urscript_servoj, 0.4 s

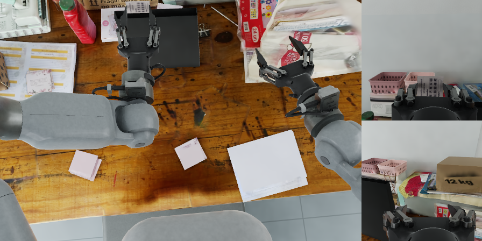R joints -125 12 74 131 79 -9 19, 510 -283 322, 89 25 -37, 27 -96 0, 87. L joints 141 68 -81 -110 -91 -32 -81, 616 26 349, 100 -6 -8, -6 -100 -1, 54. Camera 98 -23 1314, 24 -2 -97, -10 -100 0
servoj([-2.1806, 0.2088, 1.2885, 2.2798, 1.3824, -0.1542, 0.3246]) # right
rq_move(7) # right
servoj([2.4694, 1.1924, -1.4119, -1.9180, -1.5952, -0.5574, -1.4137]) # left
rq_move(100) # left

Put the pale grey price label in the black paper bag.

rq_move(6) # right
servoj([2.5392, 1.1676, -1.4676, -1.8872, -1.5192, -0.5228, -1.4188]) # left
rq_move(119) # left
